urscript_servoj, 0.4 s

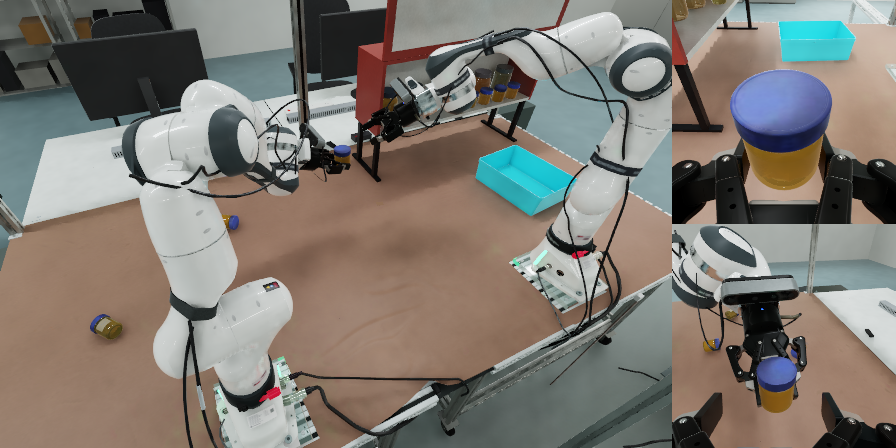R joints 19 -1 20 -123 89 148 -109, 477 -29 382, 19 87 -45, 98 -22 0, 88. L joints 9 17 -42 -120 -88 138 129, 493 42 290, 2 -92 -38, -100 -3 0, 53. Camera -399 491 950, 66 -31 -69, -42 -91 1
servoj([0.3316, -0.0135, 0.3555, -2.1540, 1.5530, 2.5747, -1.9065]) # right
rq_move(0) # right
servoj([0.1574, 0.2959, -0.7405, -2.1027, -1.5405, 2.4050, 2.2434]) # left
rq_move(103) # left

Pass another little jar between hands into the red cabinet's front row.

servoj([0.3253, -0.0096, 0.3722, -2.1513, 1.5173, 2.5935, -1.8738]) # right
servoj([0.1676, 0.2926, -0.7553, -2.1042, -1.5635, 2.4093, 2.2561]) # left
rq_move(220) # left
